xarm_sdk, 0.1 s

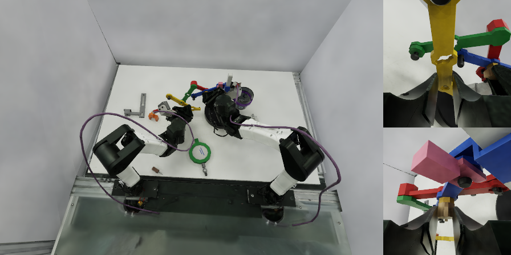R 403 2 197, 94 26 -23, 2 -69 -72, 22. L 360 97 154, 100 3 -7, 7 -63 77, 20. Camera -159 42 930, 47 3 -88, 6 -100 0
right.set_servo_cartesian([403.3, 2.1, 197.4, -107.8, -40.8, -62.5])
right.set_gripper_position(195)
left.set_servo_cartesian([360.2, 97.4, 154.2, 95.4, -39.2, 88.2])
left.set_gripper_position(176)

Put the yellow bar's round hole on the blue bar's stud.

right.set_servo_cartesian([403.2, 2.1, 197.5, -107.8, -40.8, -62.5])
right.set_gripper_position(0)
left.set_servo_cartesian([374.3, 93.4, 179.7, 90.9, -36.2, 91.1])
left.set_gripper_position(0)
